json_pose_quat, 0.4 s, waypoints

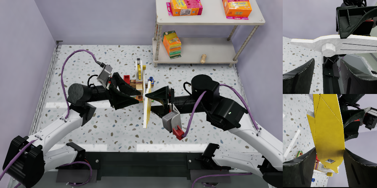R 134 -15 367, 1 97 -24, 47 21 86, 50. L 170 32 340, 0 -97 25, -91 10 39, 50. Camera -170 15 961, 49 0 -87, 0 -100 1
{"right": {"position": [0.134, -0.015, 0.367], "rotation": [0.145, -0.191, -0.765, -0.598], "gripper": 0.050}, "left": {"position": [0.170, 0.032, 0.340], "rotation": [0.663, 0.513, -0.335, 0.430], "gripper": 0.050}}

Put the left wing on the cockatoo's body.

{"right": {"gripper": 0.010}, "left": {"position": [0.169, 0.005, 0.347], "rotation": [0.663, 0.515, -0.335, 0.428]}}
